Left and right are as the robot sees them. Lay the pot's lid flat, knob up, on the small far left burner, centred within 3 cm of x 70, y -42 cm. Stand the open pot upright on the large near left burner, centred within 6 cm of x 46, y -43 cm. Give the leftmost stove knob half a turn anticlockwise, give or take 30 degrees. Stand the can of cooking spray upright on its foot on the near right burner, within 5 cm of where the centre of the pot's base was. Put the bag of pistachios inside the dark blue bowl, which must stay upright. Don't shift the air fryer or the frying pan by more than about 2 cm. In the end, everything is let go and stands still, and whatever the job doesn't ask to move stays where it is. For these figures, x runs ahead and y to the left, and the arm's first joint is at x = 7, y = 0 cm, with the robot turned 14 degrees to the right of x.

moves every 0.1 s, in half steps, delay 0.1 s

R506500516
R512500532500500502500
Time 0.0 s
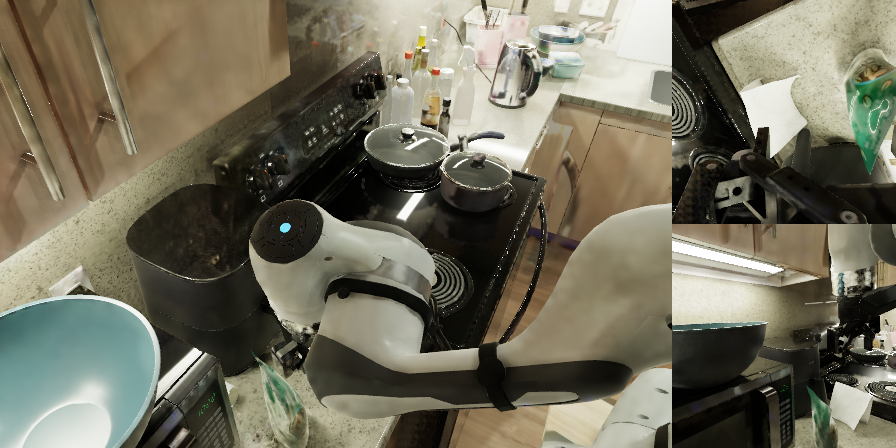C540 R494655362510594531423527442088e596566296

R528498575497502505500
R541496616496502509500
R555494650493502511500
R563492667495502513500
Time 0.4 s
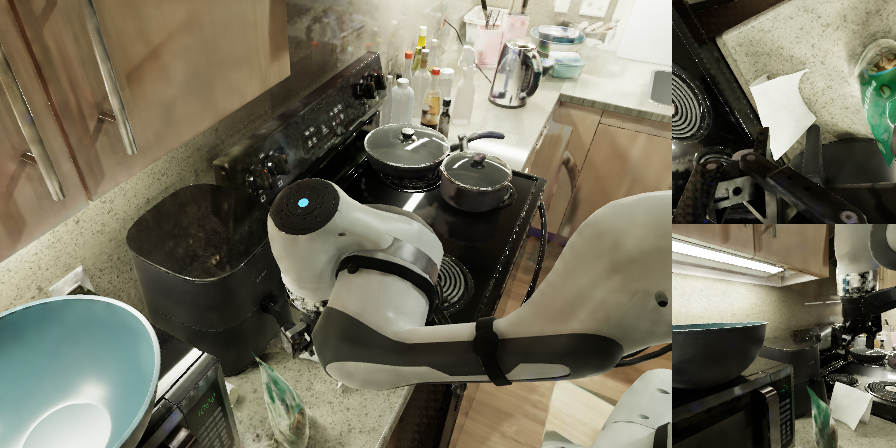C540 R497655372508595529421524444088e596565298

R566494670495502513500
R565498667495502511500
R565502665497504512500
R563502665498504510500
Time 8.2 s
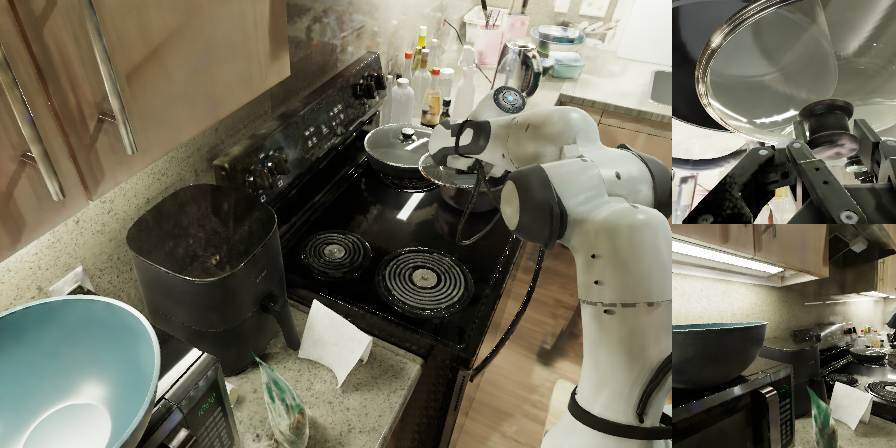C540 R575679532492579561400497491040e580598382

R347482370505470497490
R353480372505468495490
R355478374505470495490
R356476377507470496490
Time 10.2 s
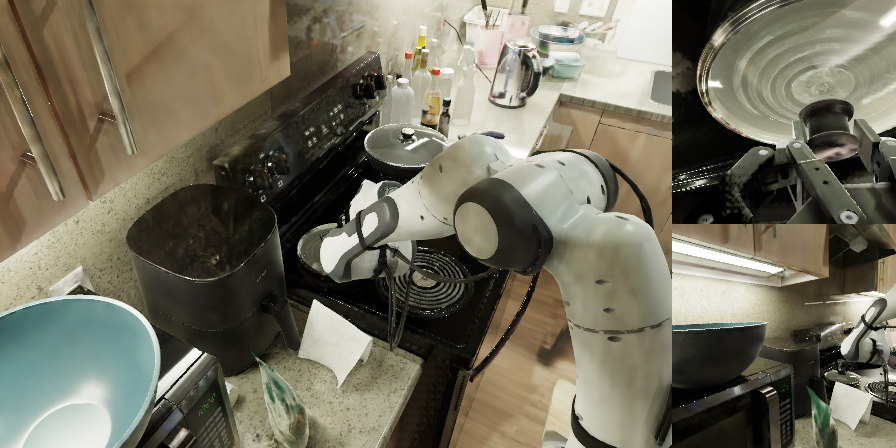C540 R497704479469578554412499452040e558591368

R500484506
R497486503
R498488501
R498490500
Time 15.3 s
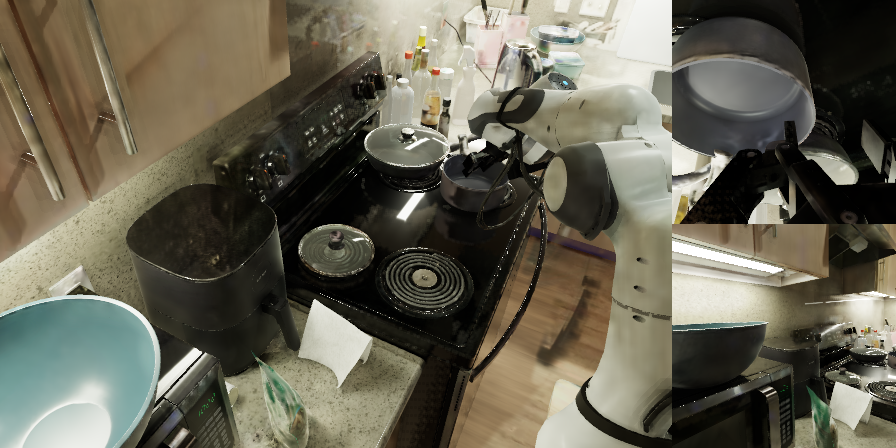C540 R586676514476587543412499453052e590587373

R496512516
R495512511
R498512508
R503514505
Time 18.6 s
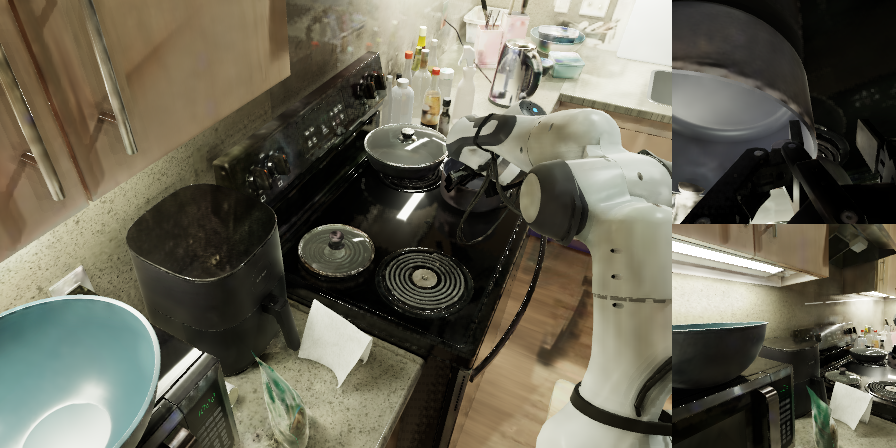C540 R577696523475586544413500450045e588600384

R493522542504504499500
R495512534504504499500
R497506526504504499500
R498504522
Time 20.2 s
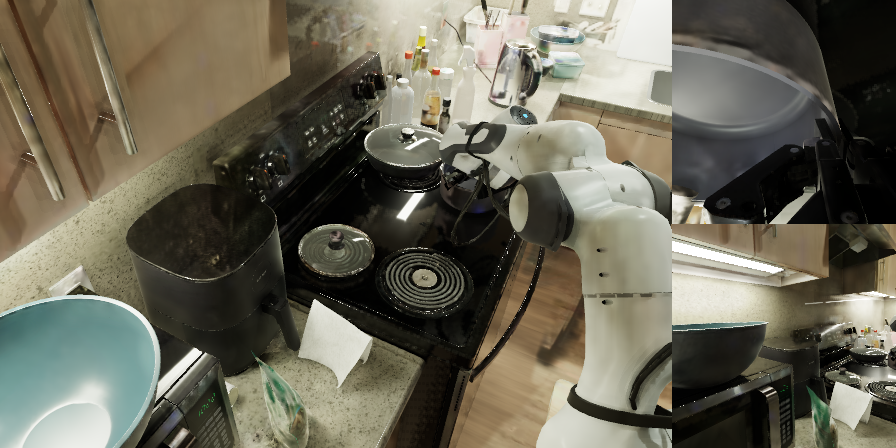C540 R576699529476585546412501452007e587607388

R505500495
R505500495
R505500495
R505500495
R503500495
R504482491499500498493
R506466485500500494493
R496440458500496492493
R483418430501492490493
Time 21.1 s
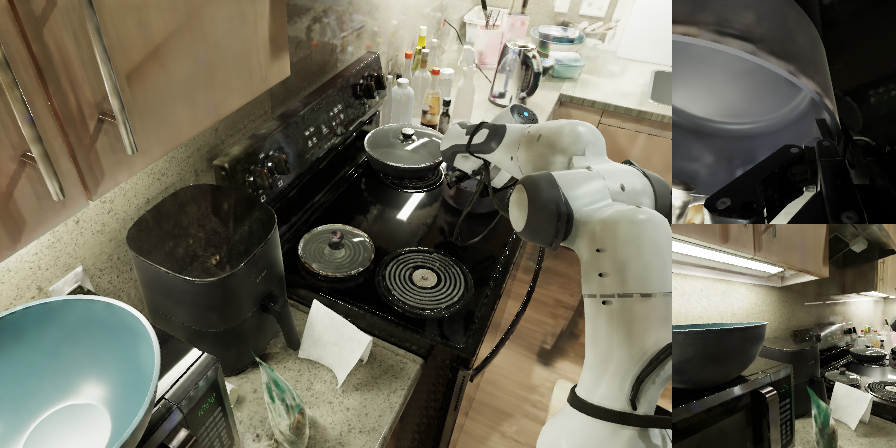C540 R578698528479586546412504452007e587604386

R454418387502486492494
R430426354503480497494
R415438332505474497494
R409444322507468498494
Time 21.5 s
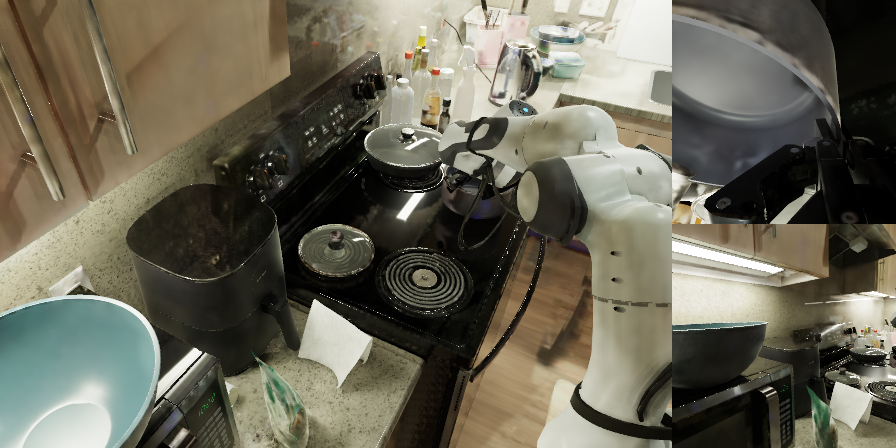C540 R573694516479588543415505448007e586595380

R410446318508468500494
R416444320510468501494
R421442323512468501494
R425442326513468499494
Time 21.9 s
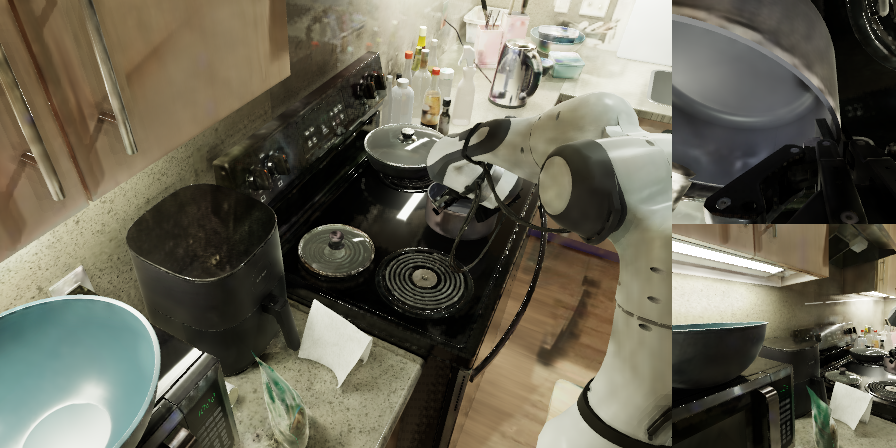C540 R560694491473589537423503437007e585581366

R426442330513468497494
R425442332515468498494
R428448339515470498494
R432454346515474498494
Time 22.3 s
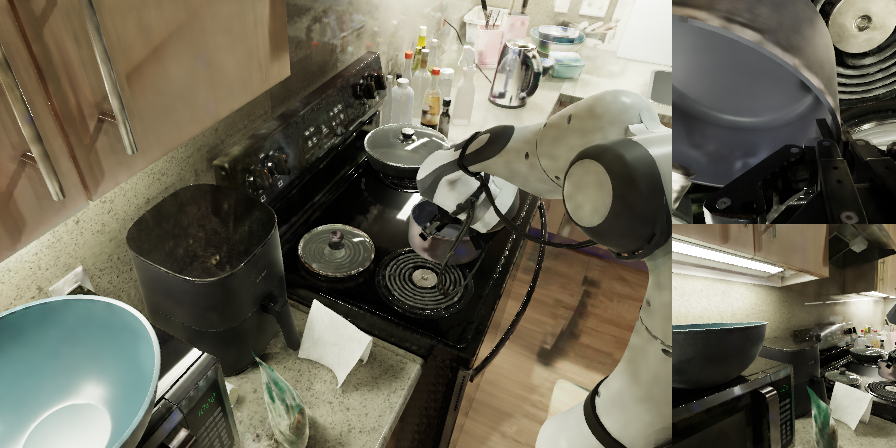C540 R548693466467589532432501427007e583572352

R444476370515480498494
R453494391517486496494
R463510418517490496494
R467522434515492498494
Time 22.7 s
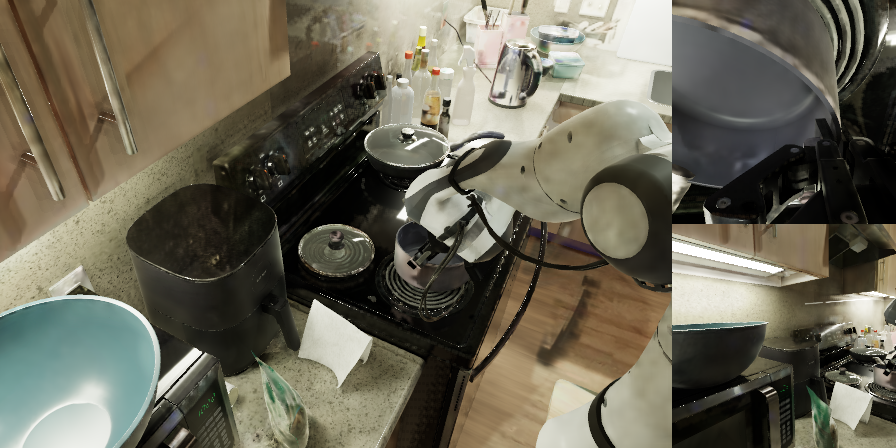C540 R539695446464588531438502421007e580567340

R476524457511494499494
R480524472509494498494
R483514487506494500494
R483508494504496499494
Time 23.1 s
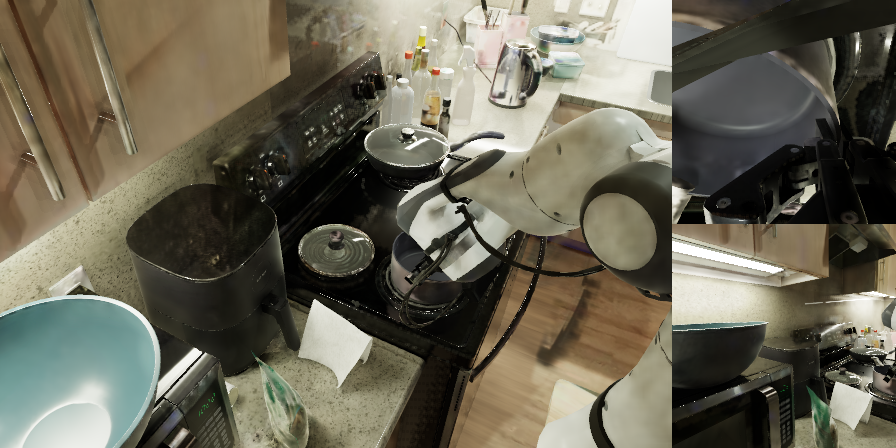C540 R538698440464587534439506421006e579567338

R483508496
R483508496
R483508496502496500538
R483506496502496500538
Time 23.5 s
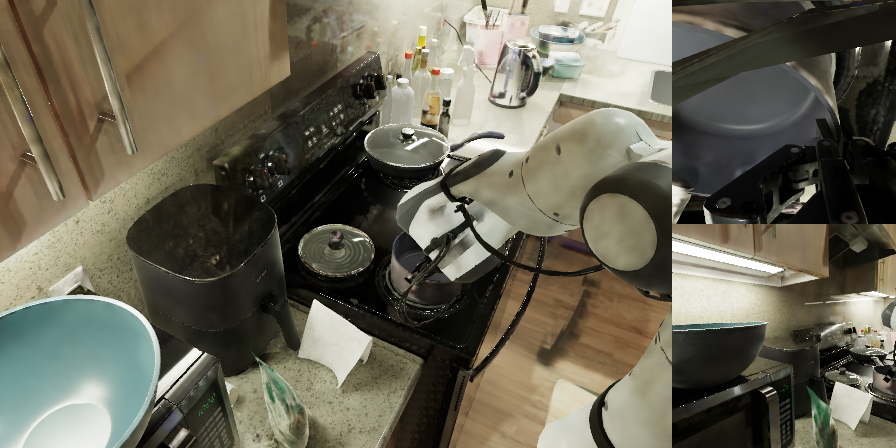C540 R538698439464587534439506421007e579567338

R483506496502496500536
R492502500502498499526
R499496506502498499518
R502494509502500500509
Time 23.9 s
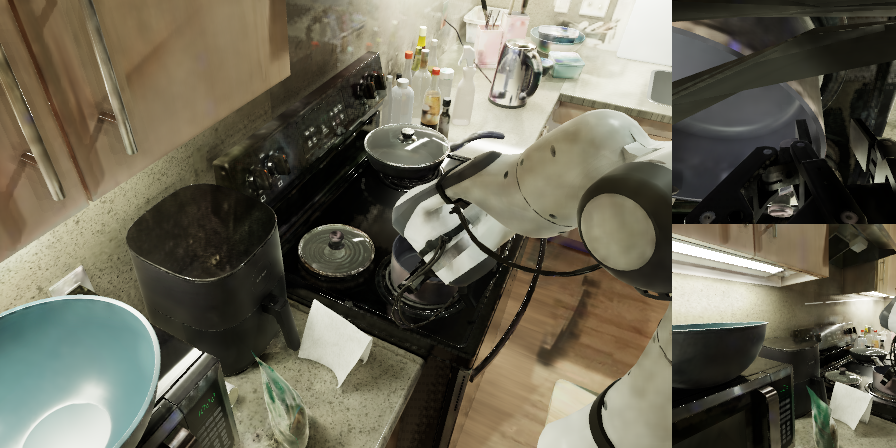C540 R536700438464587534441506420044e578567339

R502494509
R502494507
R503496505
R503498503
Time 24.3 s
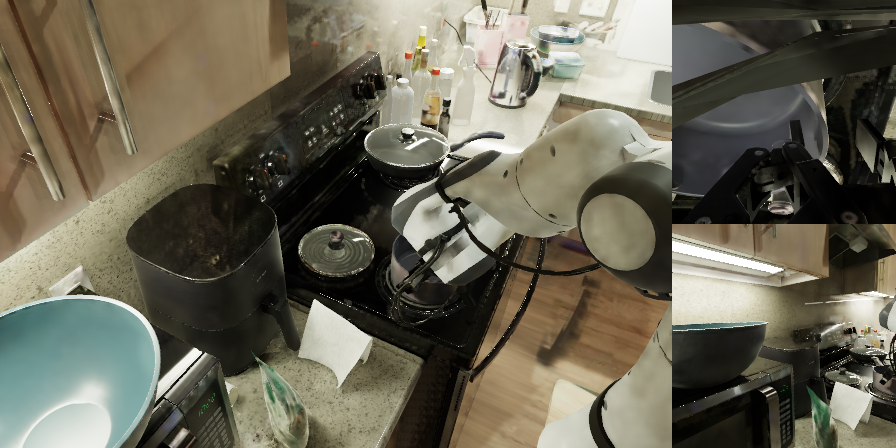C540 R535699439464587534441507420044e578567339

R504500501
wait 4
R503484495
R509466490
R511420474500498498500
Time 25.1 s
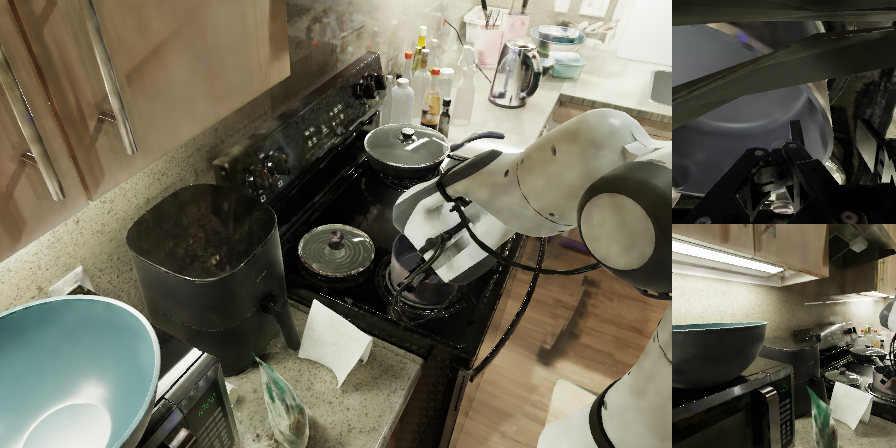C540 R536699439464587535440507420044e578567338

R511378457499498498500
R472358431494496492500
R439354408489496485500
R404374393487498478500
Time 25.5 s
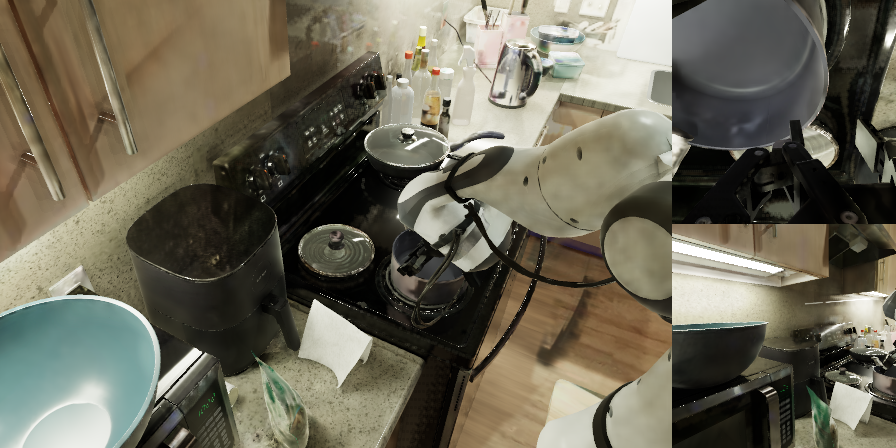C540 R533684438463587533443507418044e579565326

R388398389486500474500
R390424379484508473500
R398440375484514475500
R417458363485526480500
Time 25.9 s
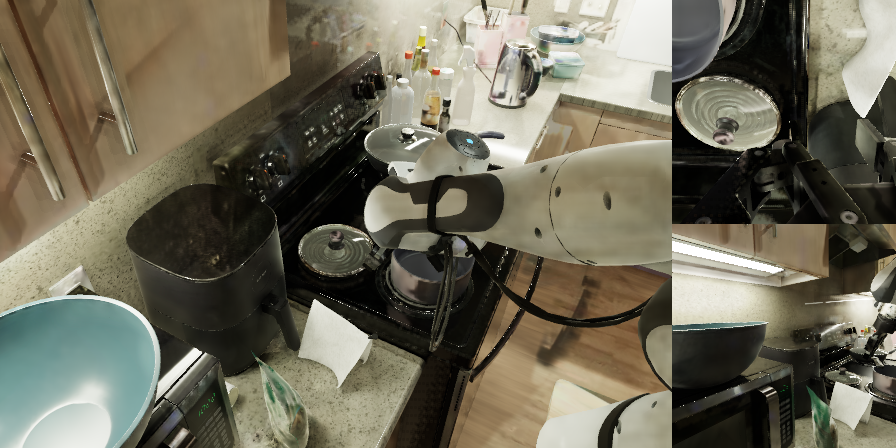C540 R513668422470592526447506416044e576565306

R433470351486536484500
R448482338487544486507
R457488328489550487507
R464494324491552487508
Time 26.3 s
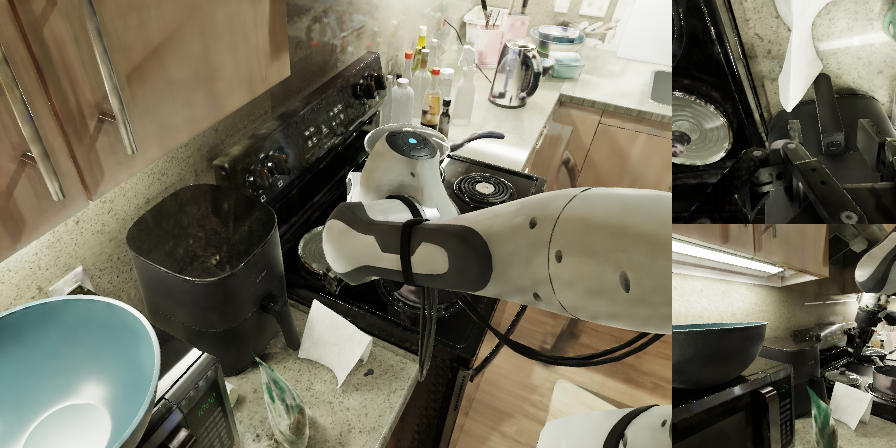C540 R497663401477595520436501423049e575568292

R469498323493554488500
R473500330492554490505
R473500338494554492500
R485500374496546493500
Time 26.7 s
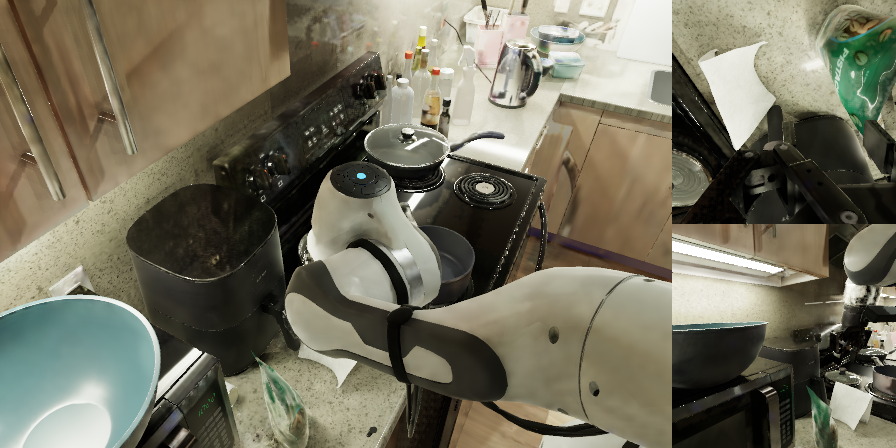C540 R488662374484597518421499438056e577574277

R491498407498536493500
R504500452499526496500
R510502478499520496500
R514504493499514496500
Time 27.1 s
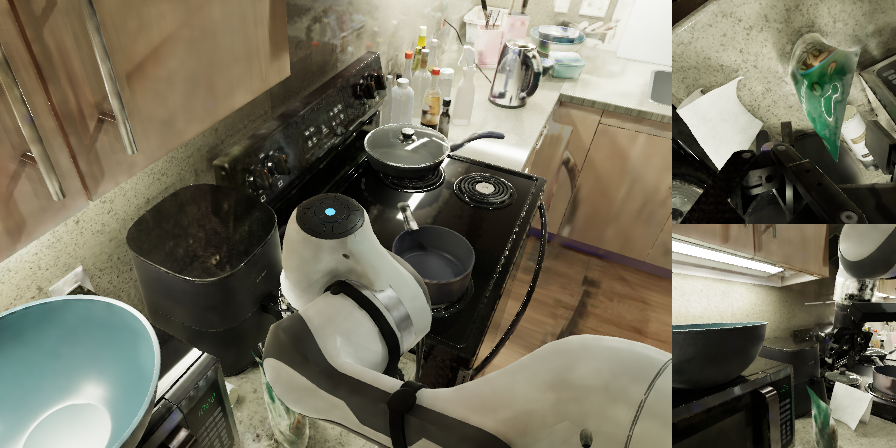C540 R484662360488598518414499449057e580579268

R514506495499512496500
R514504495499512496500
R514504495499510496500
R511504499501508496500
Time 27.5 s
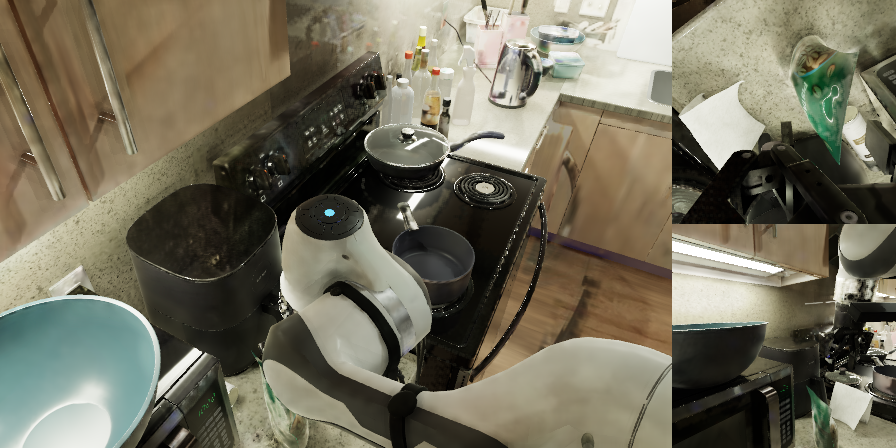C540 R484662360489598517412499452057e580579268

R510502501503506497500
R508500502
R507500504
R507500506
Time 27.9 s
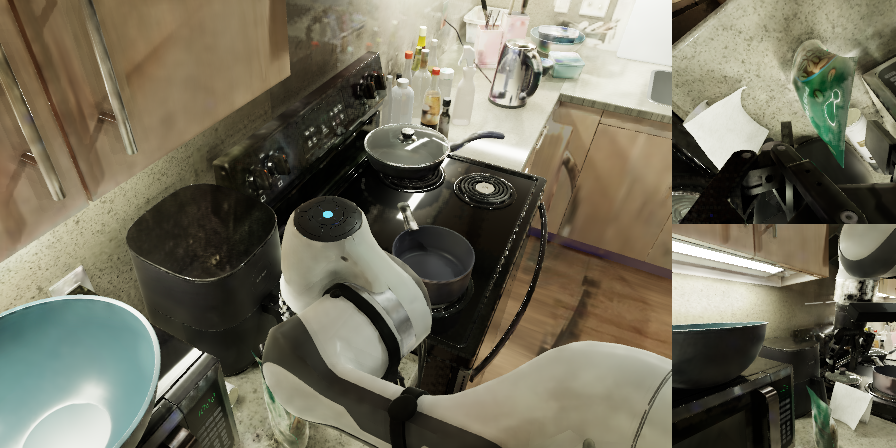C540 R485662359490598517411499454057e580579267

R507500506
R505502505
R503502503
hold
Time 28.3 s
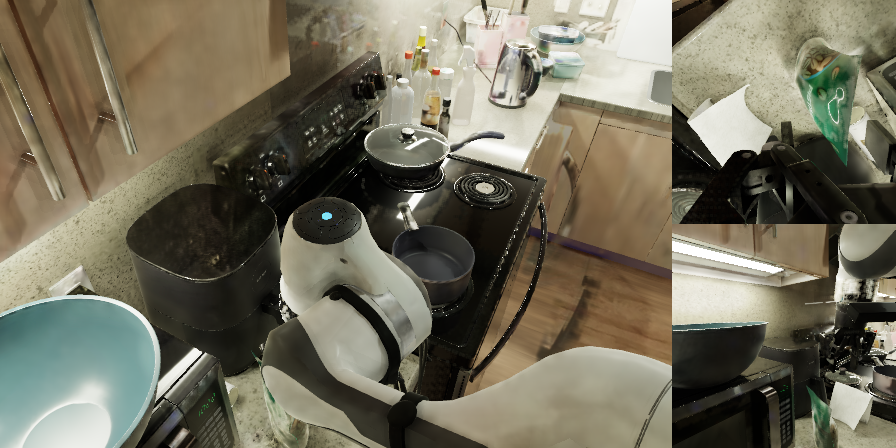C540 R486662359491598519411500455057e579580267

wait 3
R487512503
R476526504498498500500
R452552510498496501500
R430572517497494503500
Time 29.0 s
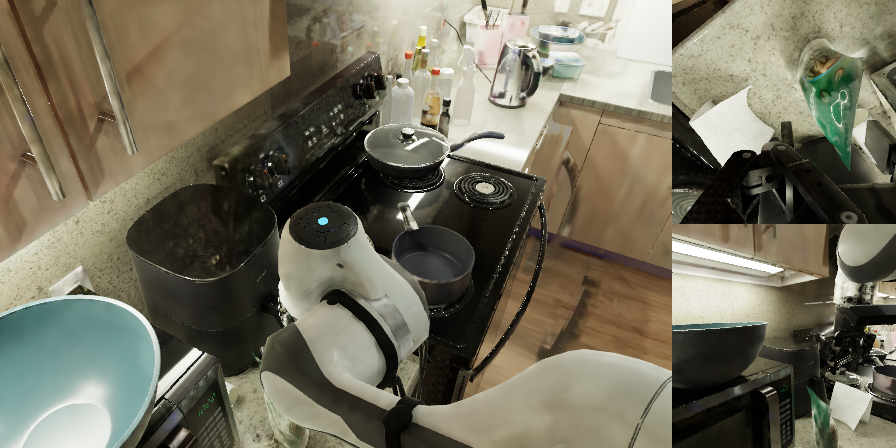C540 R485664360492598520411502454057e578580267

R416588520497492503500
R411592518493492504500
R424588516492494506500
R436582515490496508500
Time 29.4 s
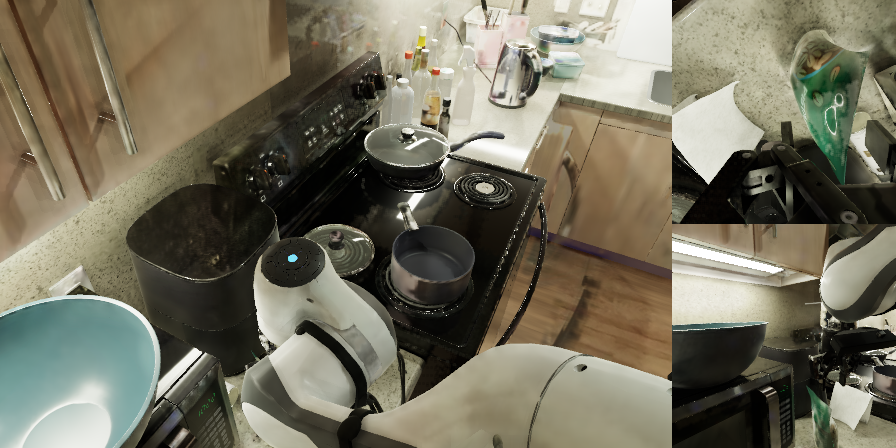C540 R478677363494597522412505452057e569577274

R451574512490498508500
R461566509492498508500
R466550506492498508500
R468538502494498507500
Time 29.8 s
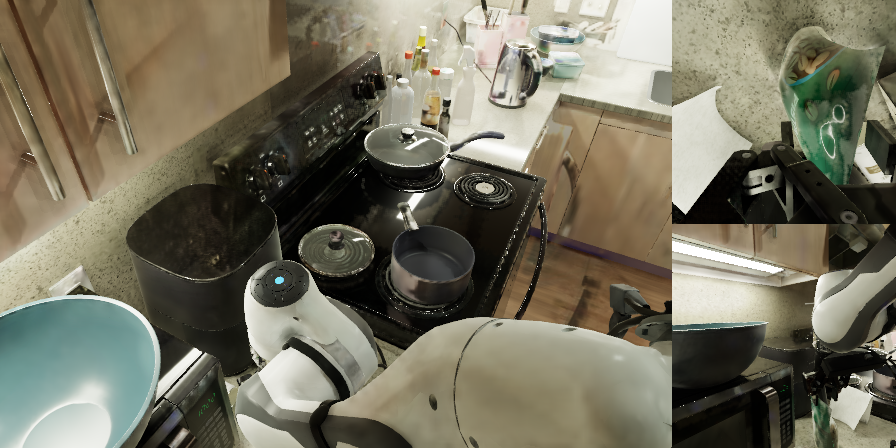C540 R474690365493598520413504451057e561575284

R473520499494498507500
R474506497496500507500
R476496496496500507500
R478492496496500507500
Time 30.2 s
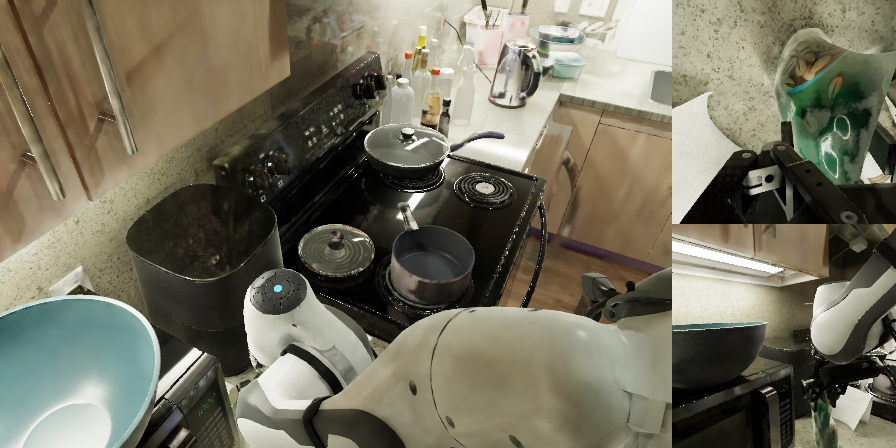C540 R473694366493598519413504451057e558574288

R480492497496500507460
R482492497496500507460
R484494498497500505460
R490496498497500503460
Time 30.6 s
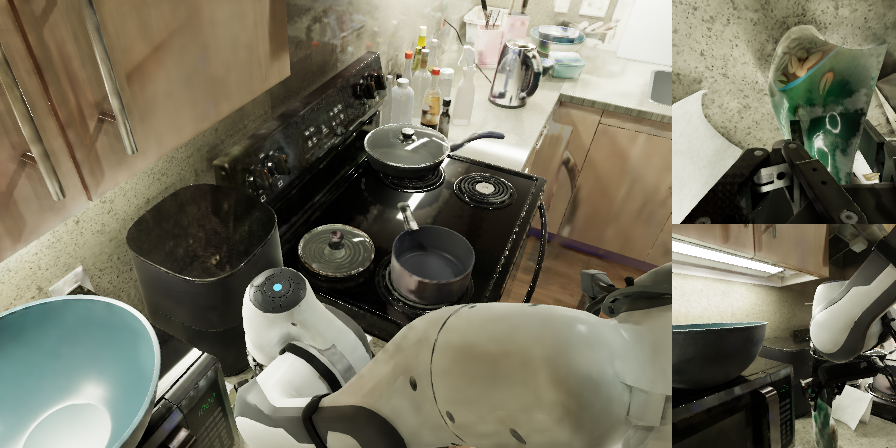C540 R471694366491598519413502451040e558573289

R494498499498500501465
R498498500500500502473
R500500498500500500475
R500500498500500500476
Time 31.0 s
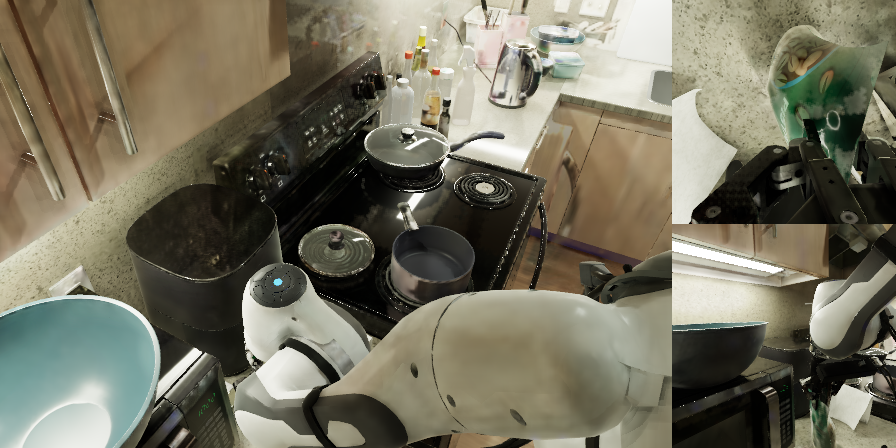C540 R470693366490598517413500451025e559573291

R502500499500500500476
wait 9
R509486490
R515472483
R529434468501500502490
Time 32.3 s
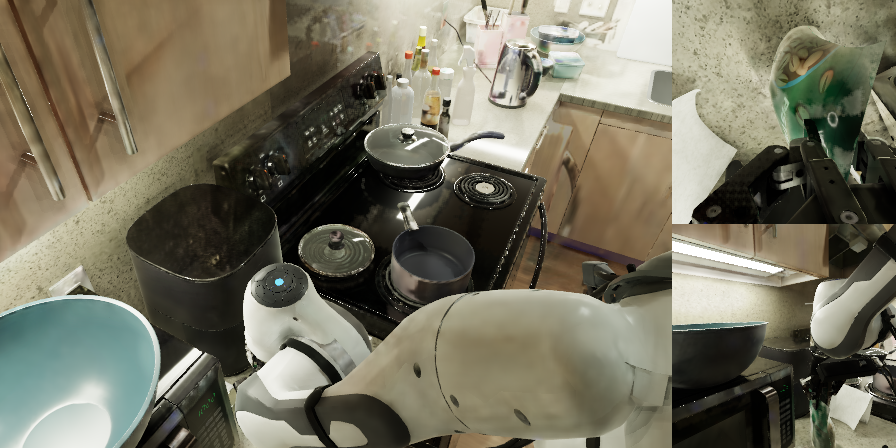C540 R471692365490598517413499451023e561572291

R539400460500500506478
R544362466504502517478
R546334473505502528478
R550314484509502537490
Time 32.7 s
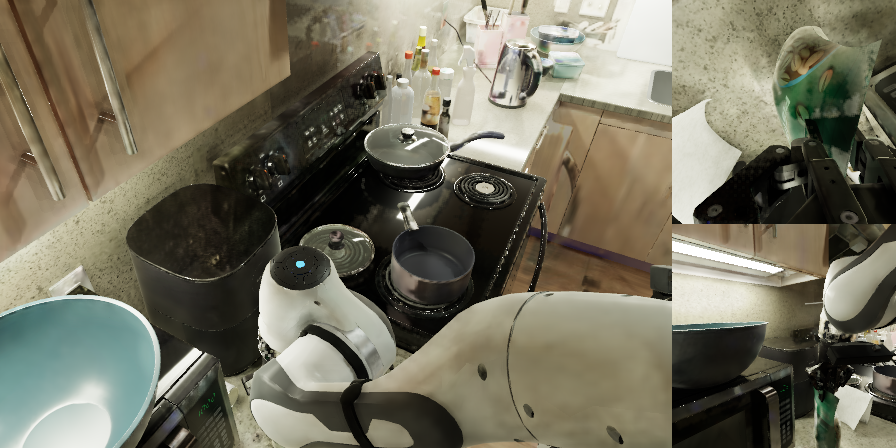C540 R475681360485598514412494452022e573571285

R552304489509502544490
R554300491510502548490
R556300490508502550490
R557302488508502550490
